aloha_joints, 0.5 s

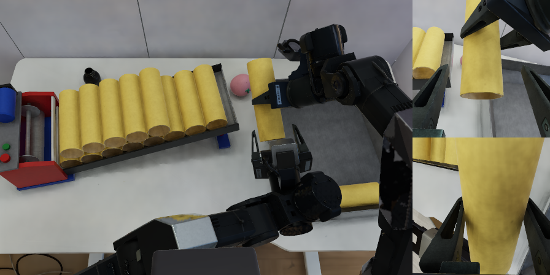R joints 16 119 -105 47 26 9, 407 -144 243, 33 53 -78, 33 -84 -43, 54. L joints -72 146 -120 -5 74 -32, 319 -150 254, 99 6 -9, 8 -98 19, 77. Camera -7 3 863, 47 -2 -88, -2 -100 1
[-1.260, 2.554, -2.099, -0.092, 1.299, -0.559, 0.79, 0.274, 2.075, -1.827, 0.815, 0.456, 0.154, 0.55]

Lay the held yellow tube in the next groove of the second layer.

[-1.198, 2.616, -2.112, -0.199, 1.237, -0.491, 0.81, 0.275, 2.075, -1.827, 0.815, 0.455, 0.154, 0.43]
